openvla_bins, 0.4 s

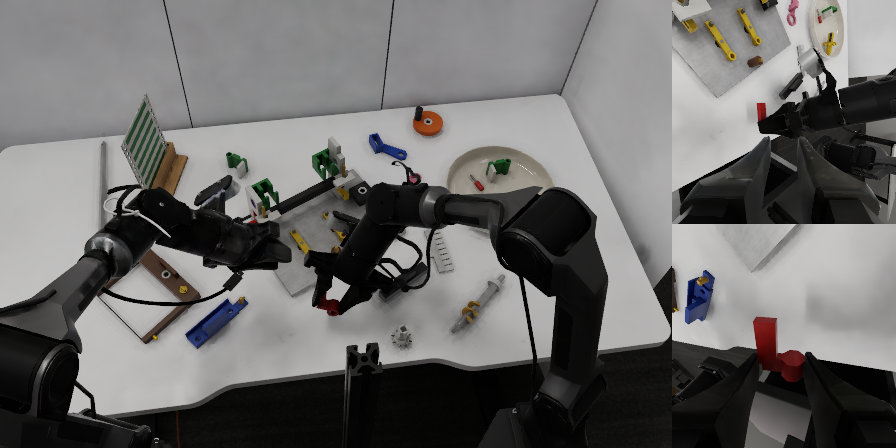R -10 123 1071, -43 70 57, 90 33 28, 39. L -86 48 977, 69 26 68, 72 -35 -60, 22. Camera 1039, 0 -57 -82

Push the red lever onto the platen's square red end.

124 122 114 153 81 113 0 128 128 128 128 128 128 54
